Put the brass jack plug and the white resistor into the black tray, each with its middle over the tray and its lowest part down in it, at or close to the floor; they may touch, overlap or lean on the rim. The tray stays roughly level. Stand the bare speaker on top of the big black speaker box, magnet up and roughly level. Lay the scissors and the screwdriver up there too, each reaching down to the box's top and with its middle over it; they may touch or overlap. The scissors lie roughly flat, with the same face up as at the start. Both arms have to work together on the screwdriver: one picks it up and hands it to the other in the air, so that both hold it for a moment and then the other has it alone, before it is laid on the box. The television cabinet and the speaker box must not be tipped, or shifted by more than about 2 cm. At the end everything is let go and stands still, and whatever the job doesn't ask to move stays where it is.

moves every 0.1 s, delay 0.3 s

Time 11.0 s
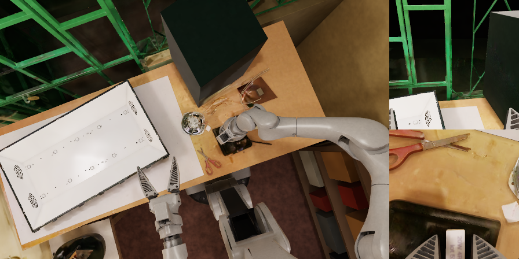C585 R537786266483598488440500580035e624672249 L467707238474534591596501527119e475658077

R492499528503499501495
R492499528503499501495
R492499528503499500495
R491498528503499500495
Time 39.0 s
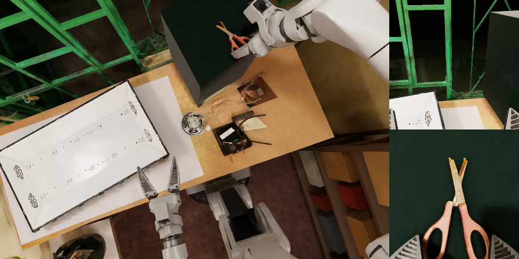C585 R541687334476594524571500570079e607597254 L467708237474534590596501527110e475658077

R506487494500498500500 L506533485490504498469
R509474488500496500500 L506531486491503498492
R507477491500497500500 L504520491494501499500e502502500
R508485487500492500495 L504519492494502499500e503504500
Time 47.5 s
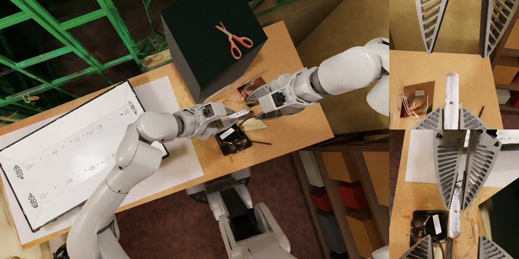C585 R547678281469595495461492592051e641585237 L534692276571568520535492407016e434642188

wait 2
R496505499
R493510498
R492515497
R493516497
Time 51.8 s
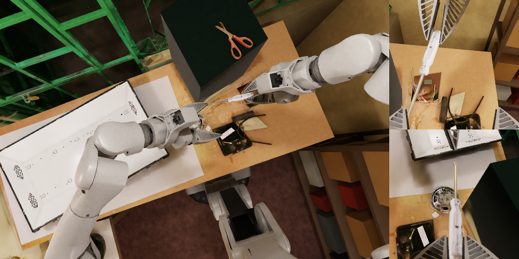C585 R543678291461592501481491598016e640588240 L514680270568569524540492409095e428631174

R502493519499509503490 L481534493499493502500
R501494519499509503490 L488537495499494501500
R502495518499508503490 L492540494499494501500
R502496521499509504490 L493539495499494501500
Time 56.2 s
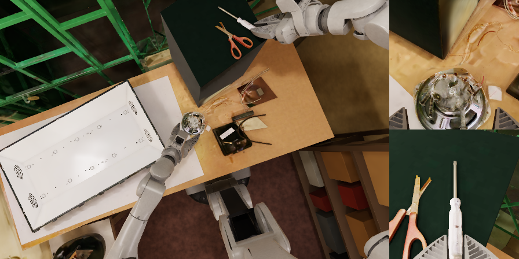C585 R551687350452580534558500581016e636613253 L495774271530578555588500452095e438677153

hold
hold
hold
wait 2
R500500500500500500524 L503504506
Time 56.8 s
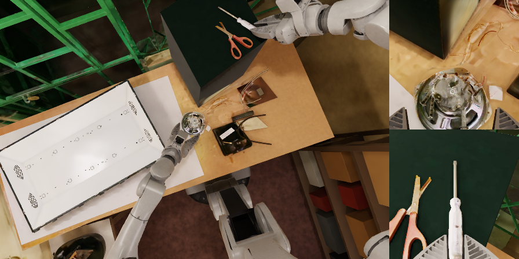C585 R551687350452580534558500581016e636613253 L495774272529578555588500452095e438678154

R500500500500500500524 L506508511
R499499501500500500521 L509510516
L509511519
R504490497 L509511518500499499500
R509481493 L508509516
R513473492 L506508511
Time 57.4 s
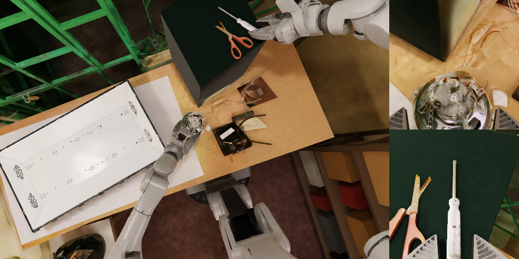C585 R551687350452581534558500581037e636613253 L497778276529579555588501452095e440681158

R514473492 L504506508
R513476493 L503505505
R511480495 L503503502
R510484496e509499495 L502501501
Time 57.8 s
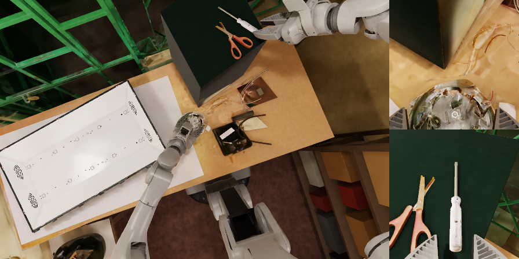C585 R554681347452581534558501582037e638610251 L499782281529578555588500453095e443684163

R508487496e508500496
R506491496
R505493497 L501502499
R504492498 L501502499
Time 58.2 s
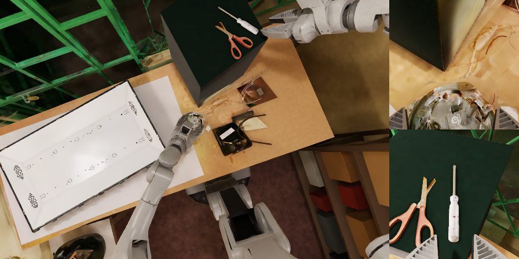C585 R558674344452581534558500582037e642608249 L500783282529578555588500453095e444685164

R504493498
R504494499
R504494499
R504494499
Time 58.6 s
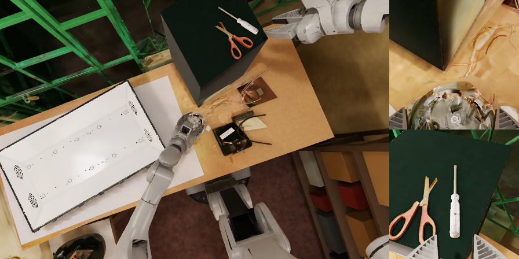C585 R560672343452581534558500581037e643608248 L500783282529578555588500453095e444685164

R503495499
R501497500 L500500500499500500460
R501498500 L500500500499500500460
R501498500 L499501500500500500460
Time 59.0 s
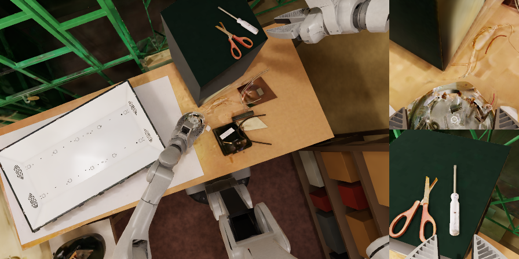C585 R561671342452581534558500581037e644607247 L500783282529578555588500453095e444685164

R501498501 L499501499500500500460
R501498501 L499501499500500500460
R501498501 L499501499500500500460
hold
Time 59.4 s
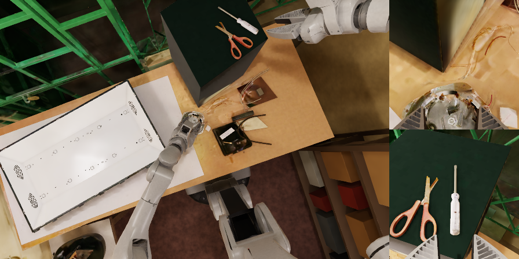C585 R561670342452581534558500582037e644607247 L500783283529578555588500453057e444685164

hold
hold
hold
L499484498
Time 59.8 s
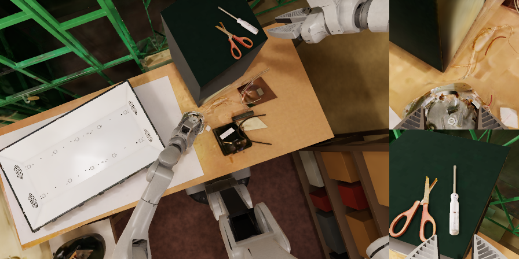C585 R561670342452581534558500581037e644607247 L500783283529578555588500453057e443684164

L498467497
L498450499
L497445498
L493442502
L491441505500502500490
L489440507
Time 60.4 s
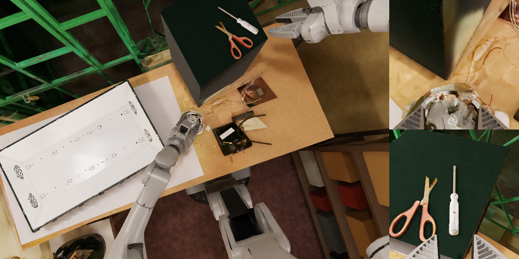C585 R561670342452581534558500581037e644607247 L498769281529579555589500453057e441681163

L489438508
L489438508501502500490e486468512
L490439508e486463513
L483436512
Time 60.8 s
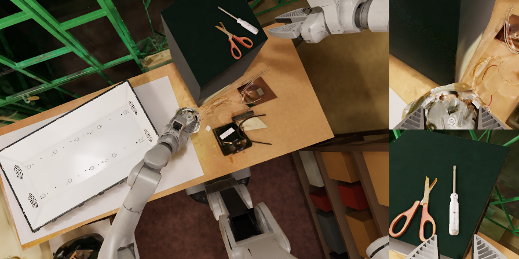C585 R561670342452581534558500581037e644607247 L493747282529579554588499453057e436673164

L483436512502501501490
L486436510
L484435510e488441507
L481432513502500502490
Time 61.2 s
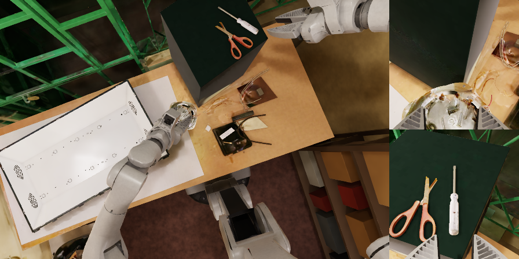C585 R561670342452581534558500581037e644607247 L489725284531579553587499451057e432661168

L481428516503500501490
L486427517504501500490
L490428517503501500490
L500432524503501500490e507443516
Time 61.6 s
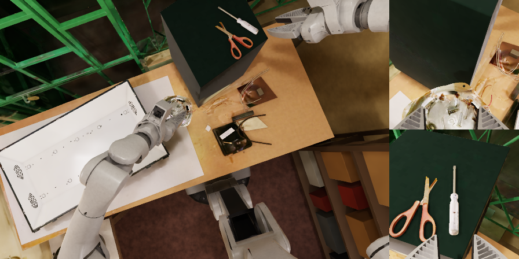C585 R561670342452581534558500581037e644607247 L484705286531580551586498449057e428641172

L508429533504501500490
L517441535505501500490
L521462529504502500490
L522480523
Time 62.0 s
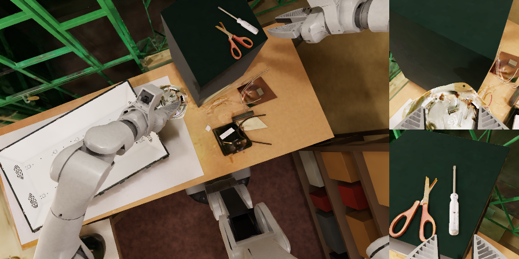C585 R561670342452581534558500581037e644607247 L481685292532581550586498449057e429623177

L521487523e514481522
L520492524e516479521
L522485526
L523488526
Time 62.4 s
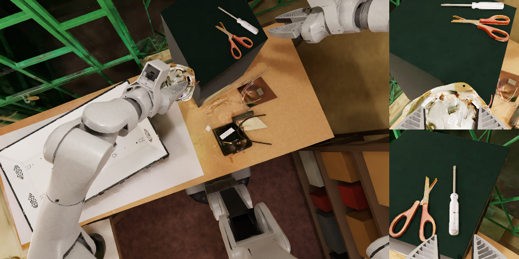C585 R561670342452581534558500581037e644607247 L488673303532579552585499448057e434613186

L524496523500502500490
L522499524e520485520
L522498524e520483518
L523493525502501499490
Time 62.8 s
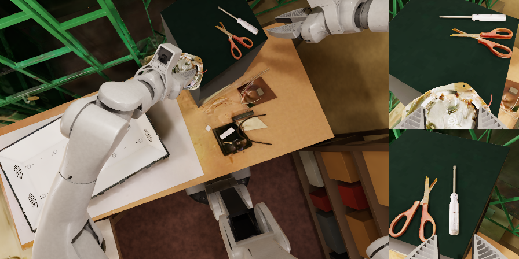C585 R561670342452581534558500581037e644607247 L494672312532579552585500448057e440608195

L525494524502502499490
L523499523
L521499522e523488516
L515497515e517487509
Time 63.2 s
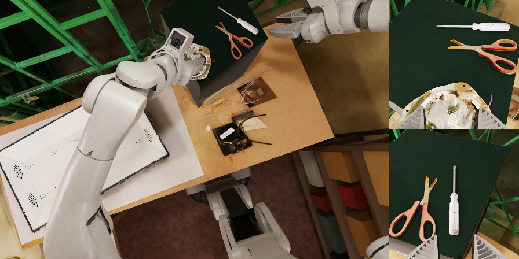C585 R561670342452581534558500581037e644607247 L501674321532579551585500447057e448604202

L514493512
L514497512
L511501508
L508504505
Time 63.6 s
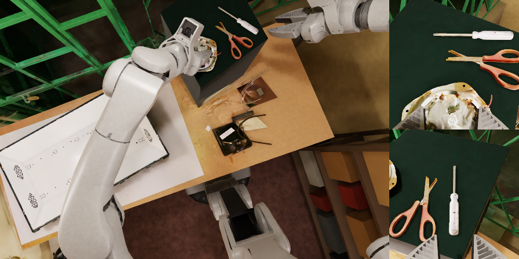C585 R561670342452581534558500581037e644607247 L506676328532580551584501446057e455602208

L506506504e505496502
L505506504e505495501
L505498504
L506497503
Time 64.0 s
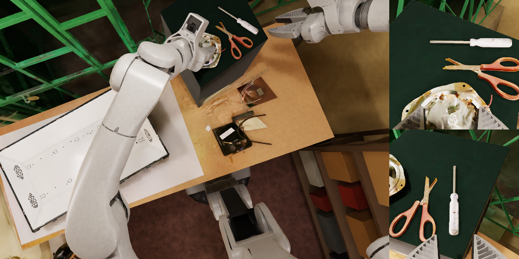C585 R561670342452581534558500581037e644607247 L509678330533579551584500446057e458602210

L505502501
L505503501
L505503500
L505503500
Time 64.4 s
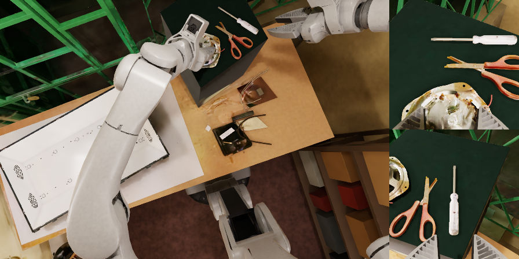C585 R561670342452581534558500581037e644607247 L509679332532579552584501446057e459601211

L504501500
L504499500
L504498500
L504498500
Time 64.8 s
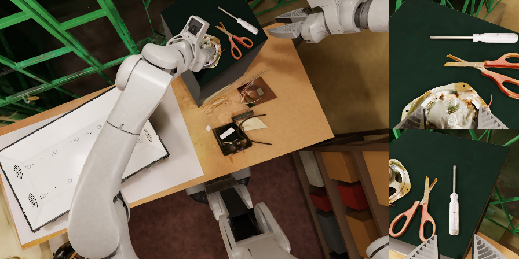C585 R561670342452581534558500581037e644607247 L509681332532579552584501446057e458602211

L504498500
L504498500
L504499499
L503499499
Le502495499
hold
L499497501
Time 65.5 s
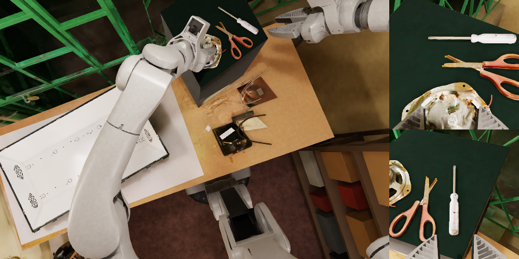C585 R561670342452581534558500581037e644607247 L510681332533579552584500446057e458602211

hold
hold
hold
hold
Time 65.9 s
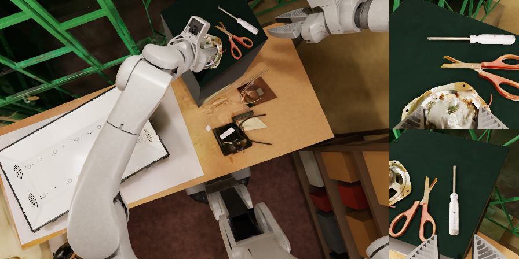C585 R561670342452581534558500581037e644607247 L510681332533579552584500446057e459601211

L500500500500501500528
L501500500500501499528
L499499501500500500527
L498500500500499500506
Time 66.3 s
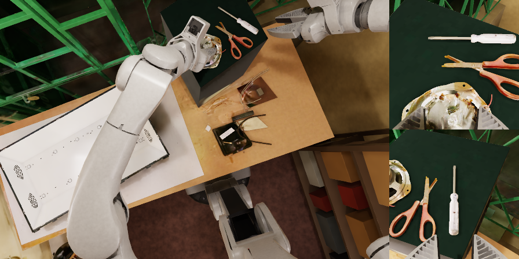C585 R561670342452581534558500581037e644607247 L510681332533579552584500446057e459601211

L495492495
L495484488
L491474484
L489470481
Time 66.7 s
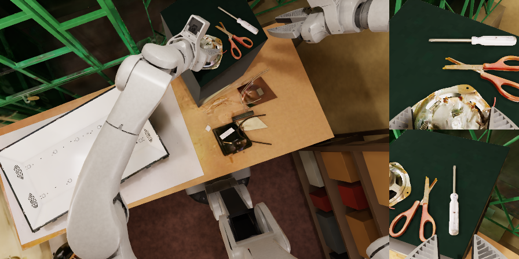C585 R561670342452581534558500581037e644607247 L510680332533579552584501446083e458600210

L487468478
L486467477e491479477
L491479485e496485485
L496488496
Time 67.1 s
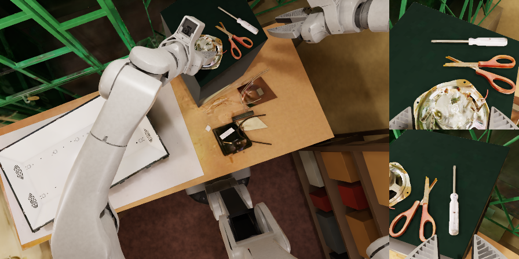C585 R561670342452581534558500581037e644607247 L506671326533579552584500446083e455597205

L501497499
L502499499
L502499499
hold
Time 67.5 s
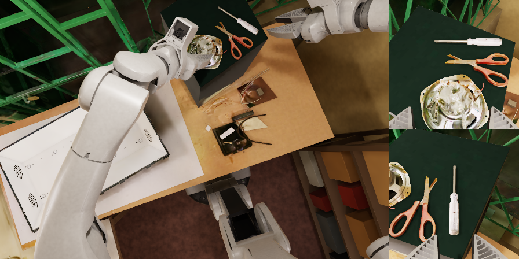C585 R561670342452581534558500581037e644607247 L503664321533579552584500446083e453592200

hold
hold
hold
hold
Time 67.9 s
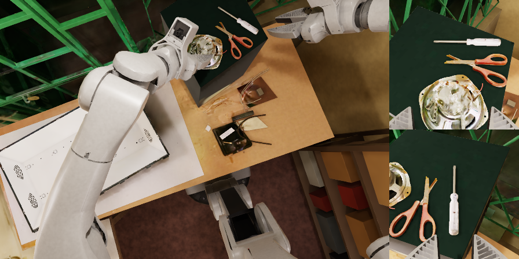C585 R561670342452581534558500581037e644607247 L503664321533579552584500446083e453592200

hold
hold
hold
hold
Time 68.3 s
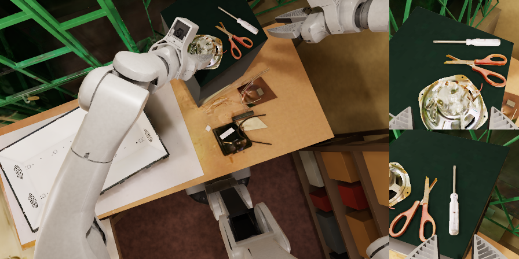C585 R561670342452581534558500581037e644607247 L503664321534579552584500446083e453592200

hold
hold
hold
hold
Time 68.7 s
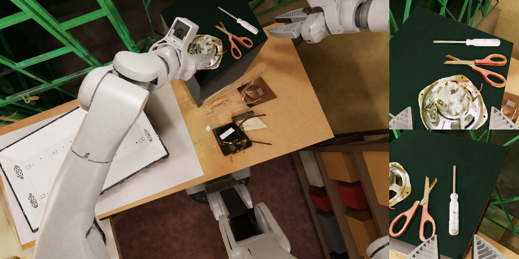C585 R561670342452581534558500581037e644607247 L503664321534579552584500446083e453592200

done
